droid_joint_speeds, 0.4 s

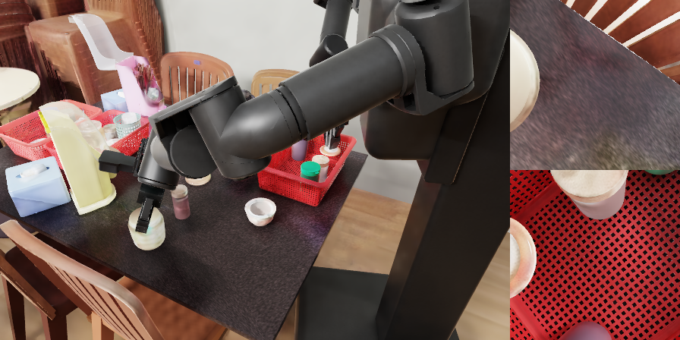R joints 75 -98 -13 -145 -95 32 -50, 69 -278 96, -2 -1 -100, 51 -86 0, 14. L joints 107 153 75 -74 135 12 53, 538 126 77, 35 6 -94, 18 -98 0, 102. Camera 169 759 700, 12 -81 -57, -99 -14 0

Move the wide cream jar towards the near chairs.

[-0.40, 0.54, -0.19, -0.24, -0.45, 0.71, -0.32, 0.98, 0.01, 0.00, 0.00, 0.02, -0.01, 0.01, -0.03, 0.33]
